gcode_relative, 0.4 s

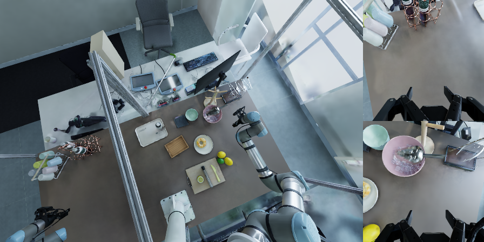R 533 -827 189, 8 -4 -100, 26 -96 6, 88. L 404 785 252, 13 -5 -99, -31 -95 1, 88. Camera 469 -233 1409, 22 -8 -97, -37 -93 0

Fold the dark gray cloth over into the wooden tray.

T1 G91 G1 X39.7 Y109.9 Z-6.1 A1.3 B-0.3 C-4.7 S58.1
